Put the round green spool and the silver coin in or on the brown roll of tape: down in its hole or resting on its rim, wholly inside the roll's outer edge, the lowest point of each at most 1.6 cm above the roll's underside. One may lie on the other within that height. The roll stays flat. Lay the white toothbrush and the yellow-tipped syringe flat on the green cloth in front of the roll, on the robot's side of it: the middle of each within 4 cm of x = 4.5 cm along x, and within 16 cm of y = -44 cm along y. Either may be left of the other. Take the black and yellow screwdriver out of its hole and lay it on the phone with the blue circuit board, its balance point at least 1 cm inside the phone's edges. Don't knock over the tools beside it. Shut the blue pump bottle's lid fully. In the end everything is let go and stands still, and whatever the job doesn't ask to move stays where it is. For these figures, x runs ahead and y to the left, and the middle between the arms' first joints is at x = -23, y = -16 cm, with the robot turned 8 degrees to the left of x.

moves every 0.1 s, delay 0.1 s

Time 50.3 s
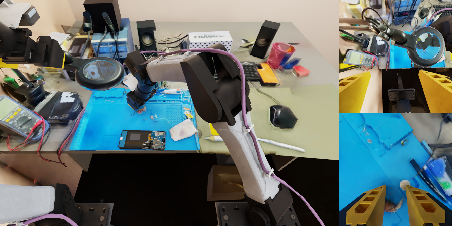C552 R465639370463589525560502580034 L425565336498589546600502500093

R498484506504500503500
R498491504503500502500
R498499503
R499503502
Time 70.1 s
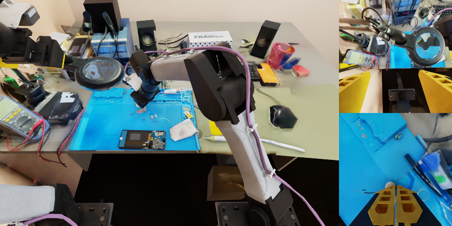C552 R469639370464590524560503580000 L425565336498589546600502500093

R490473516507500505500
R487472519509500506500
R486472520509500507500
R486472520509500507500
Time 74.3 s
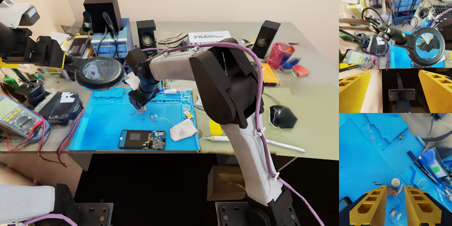C552 R469634367466590527563501578029 L425565336498589546600502500093

hold
R500507499
R499513499
R498517499
R496519501
R496520503
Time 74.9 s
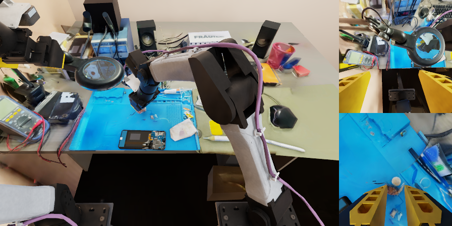C552 R470635365466590527563501578029 L425565336498589546600502500093

R496521503
R497521503
R498520502
R499520501
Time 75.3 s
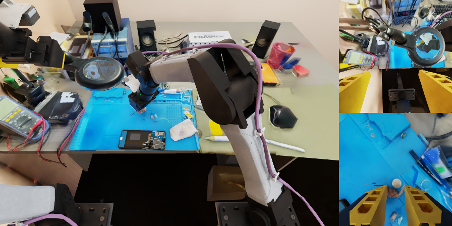C552 R469636366465589528563500578029 L425565336498589546600502500093

R500521500
R500521500
R500521500
R500519500
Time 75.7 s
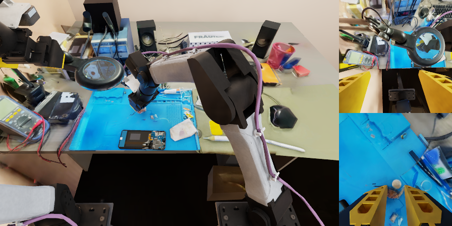C552 R469636366465589528563500578029 L425565336498589546600502500093

R500516499
R500508500
R501505500
R502504499
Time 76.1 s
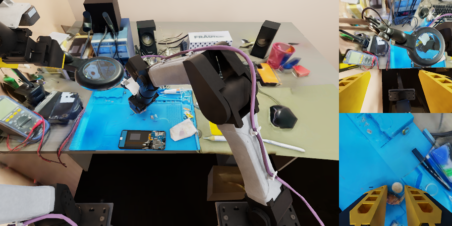C552 R468640366465589528563500578029 L425565336498589546600502500093

R503503499
R503503499
R503503499
R503503499
R503503499
R502503499
R502503499
R502503499
R502503498
R502503498
R501503498498500499494
R502503498498500499494
R501503498498499500488
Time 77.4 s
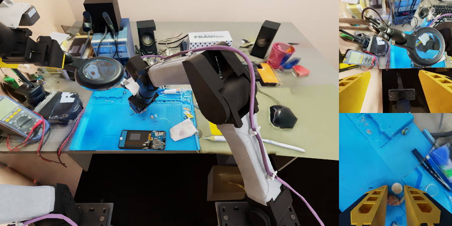C552 R468640367465590528563500578026 L425565336498589546600502500093

R502502497499499500488
R501502497499499500489
R501502497499499500489
R501502497499499500494
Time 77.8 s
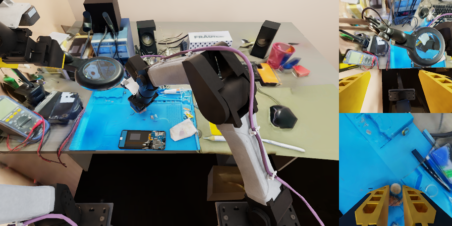C552 R468640367465590528563500578020 L425565336498589546600502500093

R501502497499499500494
R501502497499499500494
R501502497499499500504
R501502497
R501502497
R501502497
R501502497
R501502497
R501502497
R501502497
R501502497
R501502497
R501502497
R501502497
R501500499
R499497500500500500500
R499492501501500501500
R498486503502500502500
R497478504503499503500
R496470505505499504500
R503463504505501505500
R510456502505502505500
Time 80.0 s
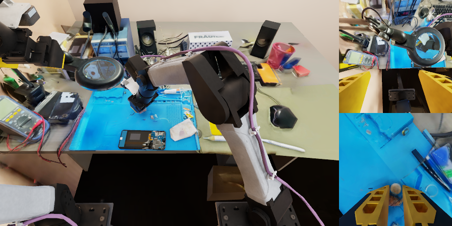C552 R468640367465590528563500578021 L425565336498589546600502500093

R528448499505504505500
R542440500506506506500
R557439503508509506500
R562439507510511508500
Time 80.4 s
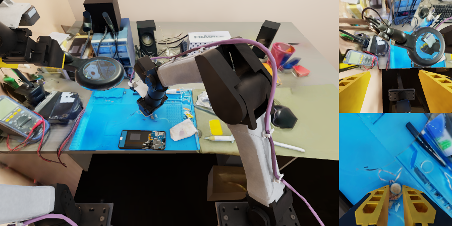C552 R481638361471592524567502575021 L425565336498589546600502500093

R564445508511511508500
R563452509512510508500
R562456511513510508500
R561457512514509508500
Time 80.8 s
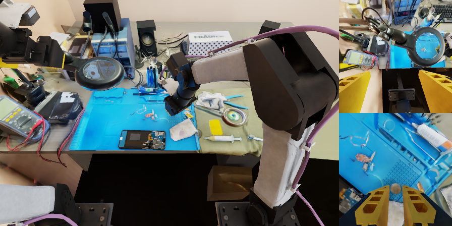C552 R507634357476594525577503564021 L425565336498589546600502500093

R561457514515508507500
R562458515516508506500
R563460515516507505500
R565462513515507504500
